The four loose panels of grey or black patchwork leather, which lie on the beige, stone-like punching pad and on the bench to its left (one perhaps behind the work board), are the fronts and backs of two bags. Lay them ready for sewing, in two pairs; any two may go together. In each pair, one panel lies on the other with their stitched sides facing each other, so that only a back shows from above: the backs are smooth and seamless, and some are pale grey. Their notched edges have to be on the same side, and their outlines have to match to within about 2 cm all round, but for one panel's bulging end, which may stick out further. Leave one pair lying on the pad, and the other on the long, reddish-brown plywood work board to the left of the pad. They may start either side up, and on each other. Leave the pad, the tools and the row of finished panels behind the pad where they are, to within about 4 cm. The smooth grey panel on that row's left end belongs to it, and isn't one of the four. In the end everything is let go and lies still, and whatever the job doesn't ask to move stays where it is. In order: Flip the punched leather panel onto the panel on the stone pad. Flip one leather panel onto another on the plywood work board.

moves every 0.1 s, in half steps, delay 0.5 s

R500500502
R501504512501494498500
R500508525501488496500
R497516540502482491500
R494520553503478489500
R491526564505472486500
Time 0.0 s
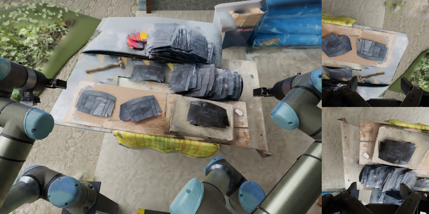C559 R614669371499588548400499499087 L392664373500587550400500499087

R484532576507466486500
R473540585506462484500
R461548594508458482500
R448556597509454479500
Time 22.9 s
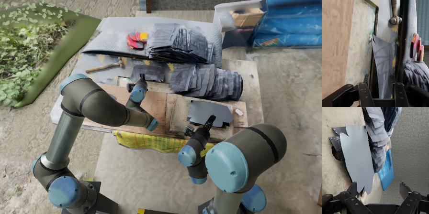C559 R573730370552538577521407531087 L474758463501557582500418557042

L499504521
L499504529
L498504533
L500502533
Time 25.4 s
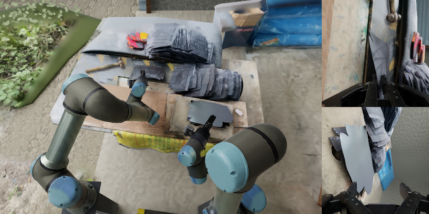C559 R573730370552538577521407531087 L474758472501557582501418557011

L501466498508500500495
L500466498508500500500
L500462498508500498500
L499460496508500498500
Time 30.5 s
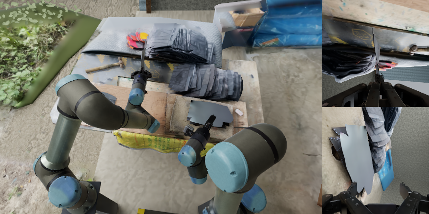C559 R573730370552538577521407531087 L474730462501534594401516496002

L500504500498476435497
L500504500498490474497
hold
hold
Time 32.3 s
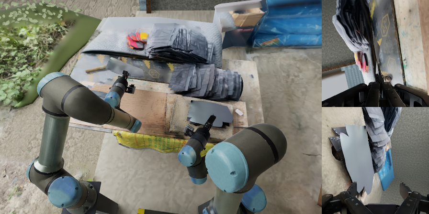C559 R573730370552538577521407531087 L445738456512538592476591465002

L423478362505514486497
L444476380503512489497
L464480406504508491497
L479488441503504495497
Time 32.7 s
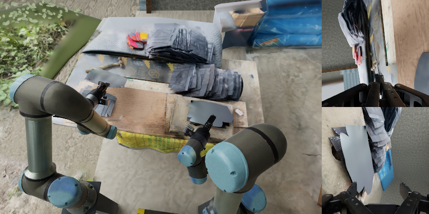C559 R573730370552538577521407531087 L417740435527536589485593467002

L491496473
L496500493
hold
hold
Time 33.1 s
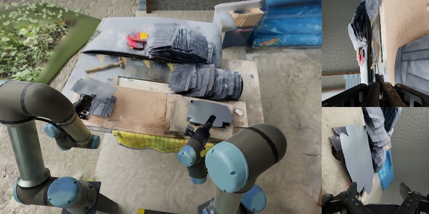C559 R573730370552538577521407531087 L404736412537531587490595470002

hold
hold
L500512500
L502522500
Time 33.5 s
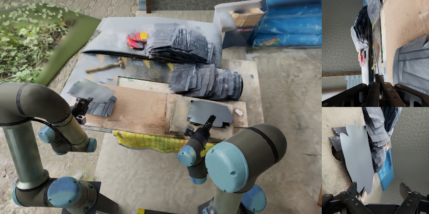C559 R573730370552538577521407531087 L402735406539530587491595471002

L502530500
L502528500
L500528502502500501497
L500528502
L500528502
L502528500
L502528500
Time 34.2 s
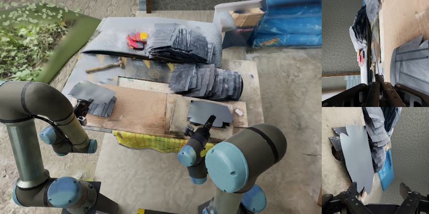C559 R573730370552538577521407531087 L402739406539530587491595471002

L500528500
L500528502
L500528502
L500524500
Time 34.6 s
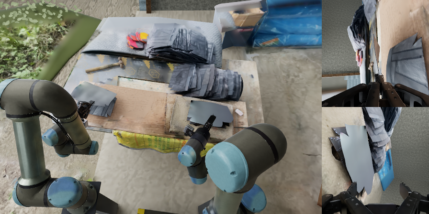C559 R573730370552538577521407531087 L402743406539529588491596472002

L500518500
L500514500495500503536
L500512500487500507536
L500510500484502510536
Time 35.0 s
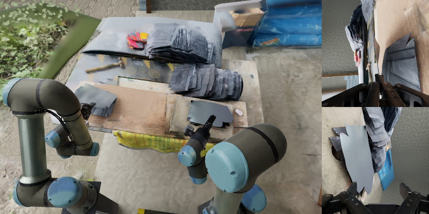C559 R573730370552538577521407531087 L402748406539529588491596472002

L500506500482502511524
L500508500482502511510
L500506500482500511500
L498506492489500507500
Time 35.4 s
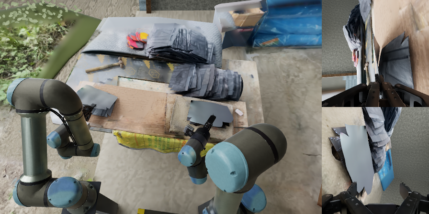C559 R573730370552538577521407531087 L402752406538531587490595470009

L494502485
L490502478
L490502478
L490502478
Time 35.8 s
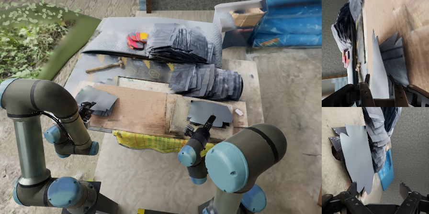C559 R573730370552538577521407531087 L402753406537544582483590460039

L490502478
L488502478
L490504478
L490504478
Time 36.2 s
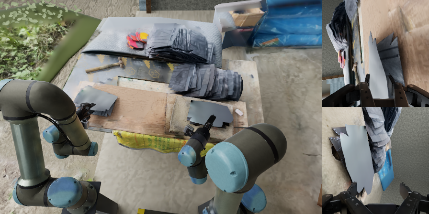C559 R573730370552538577521407531087 L401754403536547581481588457039

L490504478
L491494480
L491488480
L494478485500500500540
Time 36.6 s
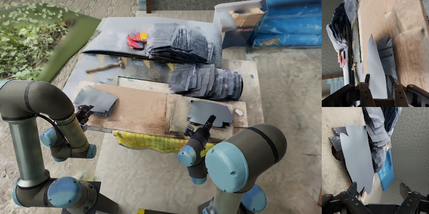C559 R573730370552538577521407531087 L399754399536547581481588457039

L495474489500500500540
L497470495500500502540
L497472495500500502535
L497472497500500500522
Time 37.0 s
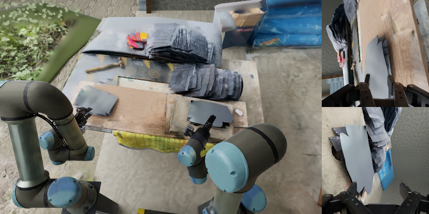C559 R573730370552538577521407531087 L398754395536547581481588457039

L499472496500500500508
L499470496
L500470498
L500470498
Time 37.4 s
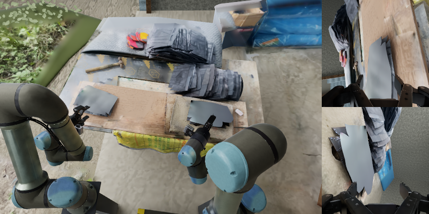C559 R573730370552538577521407531087 L397749394535547581481588457072

L500470498
L500482498
L498494500
hold
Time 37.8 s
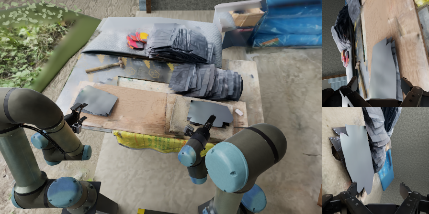C559 R573730370552538577521407531087 L397744393535547581481588457087

hold
hold
hold
L501500512497506505460
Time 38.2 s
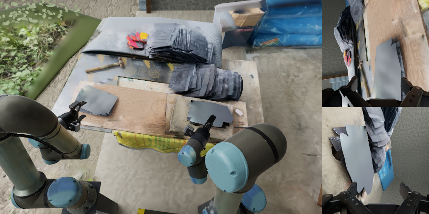C559 R573730370552538577521407531087 L397739393535547581481588457087

L499500523496514509460
L499498529493518514460
L497500530493518514464
L499498529494518516481
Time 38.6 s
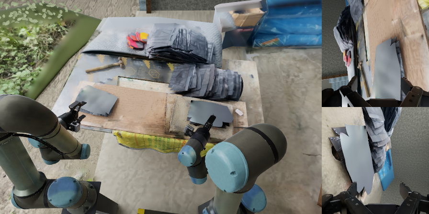C559 R573730370552538577521407531087 L396739393535547581481588457087

L497498530494518516488
L499498529494518516500
L497500530493518514500
L497500530493518514500
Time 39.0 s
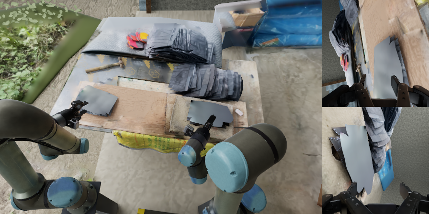C559 R573730370552538577521407531087 L396740396539552576472585456050

L497500530493518514500
L499500529493518514500
L499500529493518514500
L497500530494516516500
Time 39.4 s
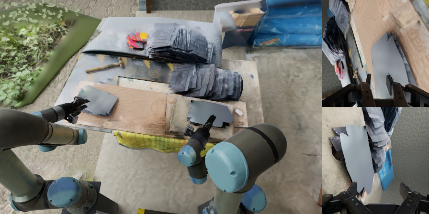C559 R573730370552538577521407531087 L396740402542560569459580456034

L497500530494516516500
L499502529494518516500
L499500529493518514500
L499500529493518514500
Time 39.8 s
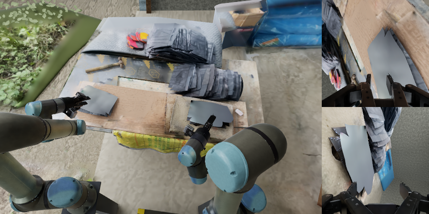C559 R573730370552538577521407531087 L396740407543566561447573458034

L497500530493518514500
L497504530494518516500
L497504530494518516500
L499506529492518516500
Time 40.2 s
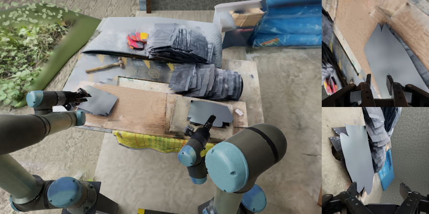C559 R573730370552538577521407531087 L395741413543573553435566461034

L499504529491518515500
L499506529491518515500
L497504530493518514500
L497506530494518516500
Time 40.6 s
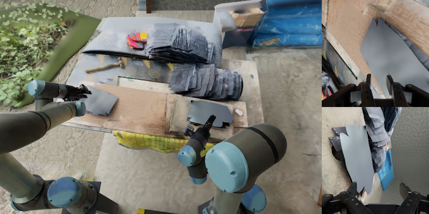C559 R573730370552538577521407531087 L395741418541579545425558467034

L499506529494518516500
L499506529494518516500
L499504529493518514500
L497506528491518515500
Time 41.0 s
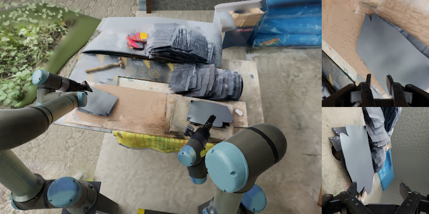C559 R573730370552538577521407531087 L394741423538585536417549473034

L497506528491518515500
L497508530492518516500
L499508529494518516500
L499508529494518516500
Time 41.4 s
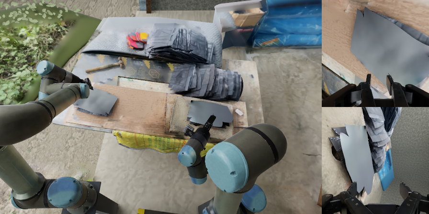C559 R573730370552538577521407531087 L394742429533590529410539481034

L498508527493518514500
L497508530491518515500
L498508527491516515500
L498506519494512510500
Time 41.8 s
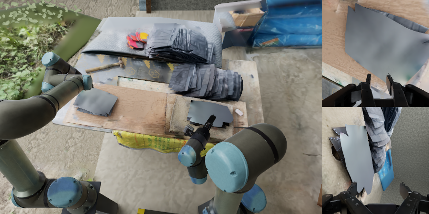C559 R573730370552538577521407531087 L393743434527594520405530490034

L499506515496510509500
L498506517496512509500
L498506519496512509500
L498508517496510509500
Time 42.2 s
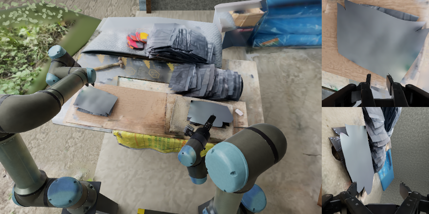C559 R573730370552538577521407531087 L393744439520597513402520500034

L499508515496510509500
L499506515496510509500
L499506513496508507500
L499506511495506505500
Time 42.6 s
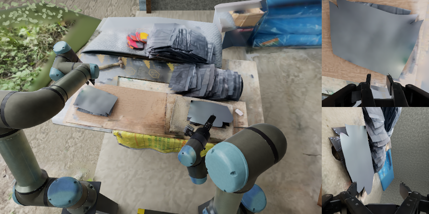C559 R573730370552538577521407531087 L392745443515598509401514507034

L500506510497506505500
L500504510497508505500
L500504508498506507500
L500504508497506505500
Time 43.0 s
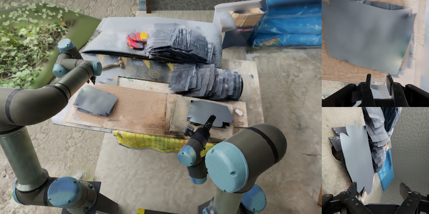C559 R573730370552538577521407531087 L392746446510599506401509513034

L499504506499504504500
L499504506499504502500
L499504504499504504500
L501504504
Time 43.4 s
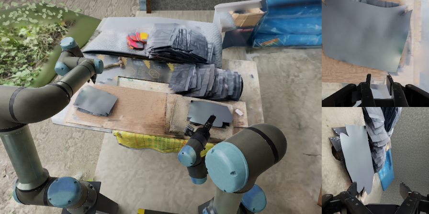C559 R573730370552538577521407531087 L392747447507600504402507517034

L501502504499504502500
L499502506497504503500
L499504506
L499504506499504504500
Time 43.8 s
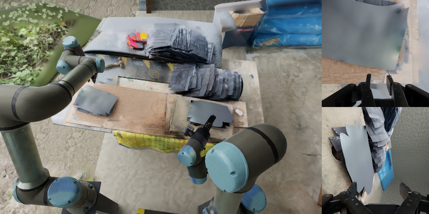C559 R573730370552538577521407531087 L391747449505600503402504519034

L501504504
L501502506499504504500
L501504504
L499504504497504503500
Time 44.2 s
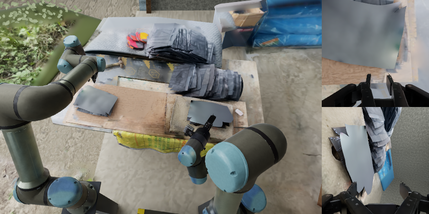C559 R573730370552538577521407531087 L391748450503600502402503521034

L499504504
L499502504
hold
hold
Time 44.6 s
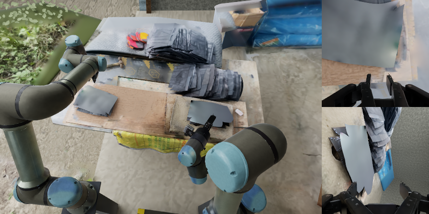C559 R573730370552538577521407531087 L391748451501600501403501523034

hold
hold
L500512500
L502522501
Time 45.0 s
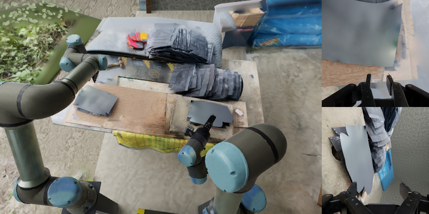C559 R573730370552538577521407531087 L391749451501600500403501525034

L502530501
L502530500500502502500
L500530500
L500532500
L500532500
L500532498
